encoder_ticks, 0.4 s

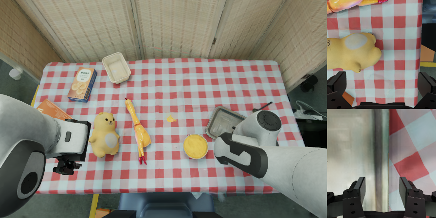R joints 0 9 -8 -152 4 162 63, 416 -309 49, 0 0 -100, -88 47 0, 42. L joints 0 -41 0 -153 1 112 45, 332 252 319, 1 0 -100, -100 0 -1, 85. Camera 246 -14 864, 38 2 -92, 2 -100 -2
2049,2155,1961,314,2089,3889,2760,42,2043,1578,2052,312,2054,3325,2561,85

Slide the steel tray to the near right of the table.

2041,2196,1974,320,2111,3926,2744,42,2043,1578,2052,312,2054,3325,2561,85
